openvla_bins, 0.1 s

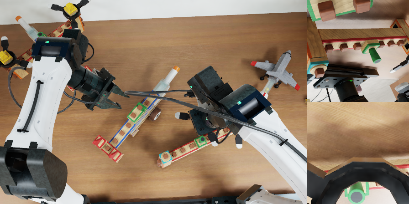R 144 48 709, -5 16 99, 94 -33 10, 55. L -88 -6 700, 64 40 66, 59 -81 -7, 28. Camera 893, -1 -36 -93

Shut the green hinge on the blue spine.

117 140 128 128 117 102 38 128 129 128 128 128 128 79
